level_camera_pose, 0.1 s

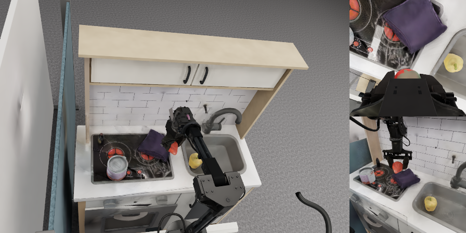R 165 760 512, -1 100 -1, 82 2 58, 37. Camera 948, 17 76 63, 97 -22 0
R541690378499600499582502558037

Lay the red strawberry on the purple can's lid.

R534691375499600499578502562000
